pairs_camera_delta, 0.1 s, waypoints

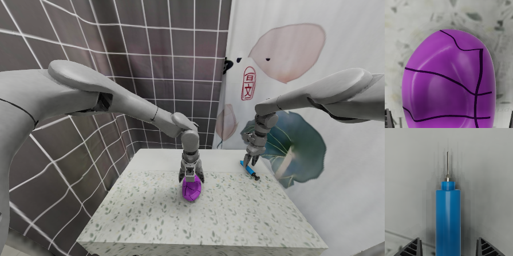R 373 242 723, 0 88 48, 95 -15 26, 55. L -5 300 624, 1 83 56, -100 -1 4, 119. Base. Camera 614, -1 -88 -48

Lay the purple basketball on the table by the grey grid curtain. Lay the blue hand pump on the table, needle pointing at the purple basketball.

R: position x=+0 y=+10 z=+8 rotation rx=-0.5 ry=+0.2 rz=-0.4 grip=-1 | L: position x=+1 y=+17 z=+4 rotation rx=-0.7 ry=-0.1 rz=-0.1 | base forward=-1 left=+0 turn_left=+0.0
